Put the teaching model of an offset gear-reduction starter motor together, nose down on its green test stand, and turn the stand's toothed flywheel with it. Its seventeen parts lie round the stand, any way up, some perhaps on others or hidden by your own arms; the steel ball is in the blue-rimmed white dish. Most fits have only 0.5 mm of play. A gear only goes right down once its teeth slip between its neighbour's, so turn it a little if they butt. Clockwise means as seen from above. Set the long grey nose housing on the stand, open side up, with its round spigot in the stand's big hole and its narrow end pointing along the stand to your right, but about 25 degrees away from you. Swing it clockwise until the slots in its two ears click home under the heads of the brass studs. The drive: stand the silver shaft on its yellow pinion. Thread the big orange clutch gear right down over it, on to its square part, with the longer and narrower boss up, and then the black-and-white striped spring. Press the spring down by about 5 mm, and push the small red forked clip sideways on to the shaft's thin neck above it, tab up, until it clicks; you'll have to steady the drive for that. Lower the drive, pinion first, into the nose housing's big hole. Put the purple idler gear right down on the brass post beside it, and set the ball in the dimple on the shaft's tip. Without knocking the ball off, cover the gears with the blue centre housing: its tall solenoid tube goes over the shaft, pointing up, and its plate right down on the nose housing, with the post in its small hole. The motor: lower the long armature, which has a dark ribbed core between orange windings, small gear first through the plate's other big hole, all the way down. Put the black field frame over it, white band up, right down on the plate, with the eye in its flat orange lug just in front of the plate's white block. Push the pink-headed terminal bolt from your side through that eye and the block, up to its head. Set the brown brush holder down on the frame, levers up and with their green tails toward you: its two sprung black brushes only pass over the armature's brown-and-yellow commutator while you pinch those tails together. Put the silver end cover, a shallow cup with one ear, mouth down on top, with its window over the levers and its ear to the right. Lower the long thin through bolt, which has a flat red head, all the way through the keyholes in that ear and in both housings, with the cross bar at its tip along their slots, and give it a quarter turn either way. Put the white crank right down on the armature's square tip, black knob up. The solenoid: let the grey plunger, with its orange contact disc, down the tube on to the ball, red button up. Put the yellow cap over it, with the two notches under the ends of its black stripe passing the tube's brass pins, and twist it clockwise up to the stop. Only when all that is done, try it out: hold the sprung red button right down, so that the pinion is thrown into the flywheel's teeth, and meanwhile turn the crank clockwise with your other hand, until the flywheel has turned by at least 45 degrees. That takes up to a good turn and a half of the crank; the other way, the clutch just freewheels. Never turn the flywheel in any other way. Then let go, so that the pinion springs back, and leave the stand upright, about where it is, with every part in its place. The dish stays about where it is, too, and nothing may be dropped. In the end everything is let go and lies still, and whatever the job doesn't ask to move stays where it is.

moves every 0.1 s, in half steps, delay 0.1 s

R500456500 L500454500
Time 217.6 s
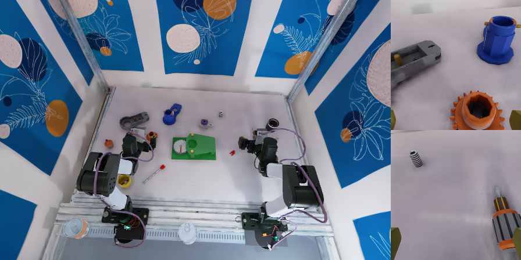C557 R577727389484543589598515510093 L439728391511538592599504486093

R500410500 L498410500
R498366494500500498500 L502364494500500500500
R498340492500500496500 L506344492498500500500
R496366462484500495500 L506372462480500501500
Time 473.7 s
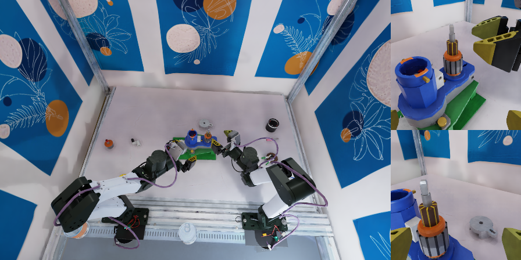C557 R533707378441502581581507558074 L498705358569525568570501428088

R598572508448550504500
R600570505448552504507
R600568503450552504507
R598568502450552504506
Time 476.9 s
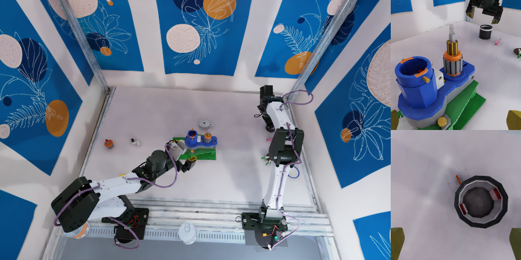C557 R608723421544584530538513409087 L498705358569525568570501428088

R528530463470516495500
R526530457470514495500
R522530453472512495500
R518530449472510495500
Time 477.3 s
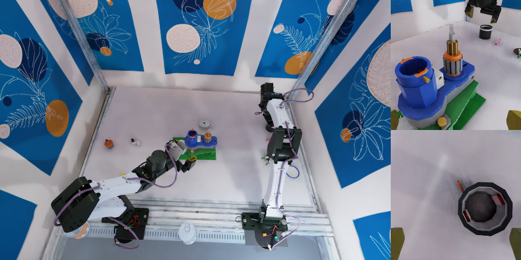C557 R610723423544585527534511407087 L498705358569525568570501428088

R516528451474508493500
R516526455476508493500
R516526457476506493500
R514524461478506495500
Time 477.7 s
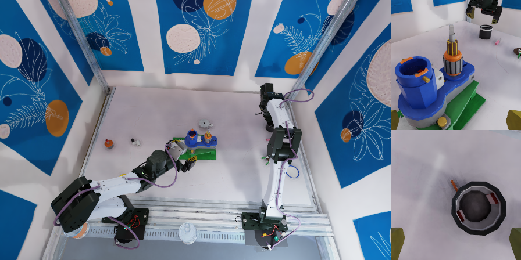C557 R610724421545586523533508406087 L498705358569525568570501428088

R511516467482504497500
R505506476488502499500
R501500484494500498500
R498498492
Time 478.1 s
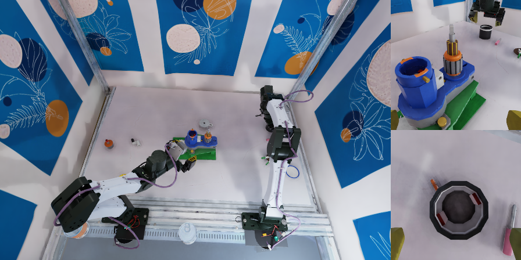C557 R612727417548587515531500405087 L498705358569525568570501428088

R498498498
R498498498
R498498498
R496498498
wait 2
R498496500
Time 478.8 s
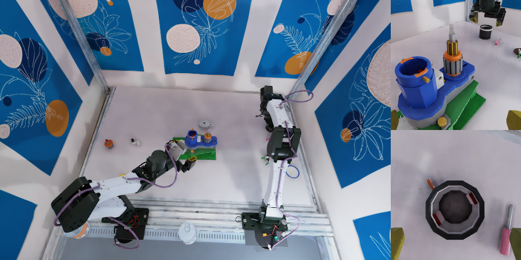C557 R612728416548587514531498405087 L498705358569525568570501428088

R498494502
R498492502
R498494502
R498492504
R498490504
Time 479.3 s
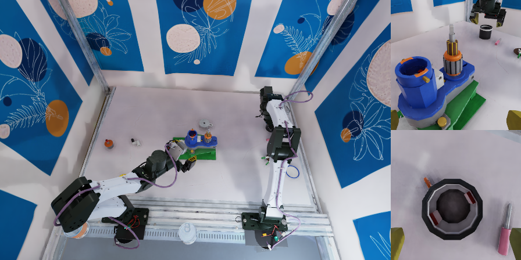C557 R612728416548587513531498405087 L498705358569525568570501428088

R498490504
R498490504
R500490504
R500492504
R500494504
R498498504
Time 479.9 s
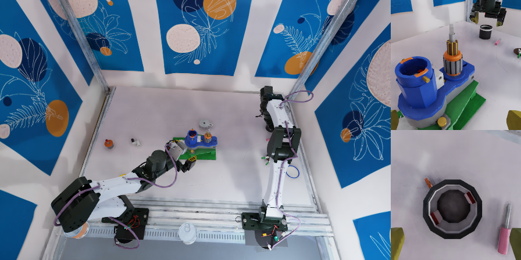C557 R612727416548587514531499405087 L498705358569525568570501428088

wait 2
R510518506
R518534509
R521546511
R525552511
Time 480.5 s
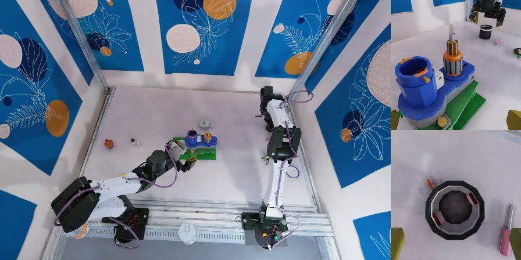C557 R613728417548586515531500405087 L498705358569525568570501428088

R525554511
R518552507
R514558503492498502500
R512564501490498502500
